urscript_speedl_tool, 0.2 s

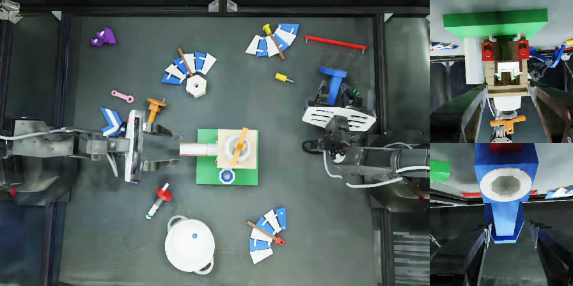R 278 629 198, 14 53 84, -98 -2 17, 40. L -95 592 42, 87 49 -2, 3 -1 100, 43. Camera 694, -2 100 9, 100 2 0

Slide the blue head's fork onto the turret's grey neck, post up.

speedl(in_tool([0.004, 0.003, 0.012, 0.00, 0.00, 0.00]), a=5) # right
rq_move(84) # right
speedl(in_tool([0.000, 0.000, 0.000, 0.00, 0.00, 0.00]), a=5) # left
rq_move(70) # left
